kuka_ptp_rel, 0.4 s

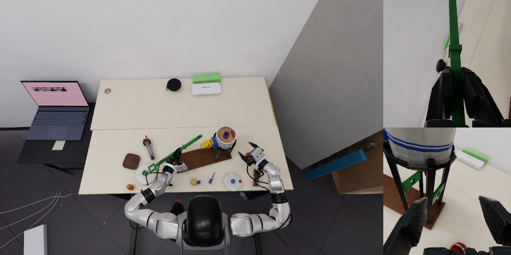R joints -14 -71 -11 -7 52 25 38, 344 -228 192, 79 54 -29, 61 -77 20, 69. L joints -34 65 -50 -25 -2 21 18, 361 109 137, 90 -43 -9, -25 -34 -90, 12. Camera 20 39 1116, 44 0 -90, -2 -100 -1

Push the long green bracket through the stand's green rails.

R: PTP_REL {A1 -0.19, A2 0.06, A3 0.25, A4 0.20, A5 -0.09, A6 -0.09, A7 -0.01}
R: GRIP(69.8)
L: PTP_REL {A1 0.15, A2 0.92, A3 -6.72, A4 3.40, A5 14.64, A6 -4.95, A7 2.95}
L: GRIP(0.0)
